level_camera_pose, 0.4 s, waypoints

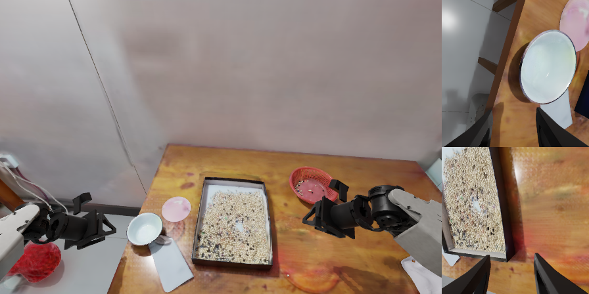R 261 568 311, -41 86 29, 85 48 -22, 41. L -334 631 308, 41 87 29, 85 -47 22, 40. Base. Camera 729, 1 67 74, 100 -1 0
R565642328459586529585548478041 L417658327541587529585453522040 B500500500

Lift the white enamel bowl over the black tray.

R565642328459586529585548478040 B516504500
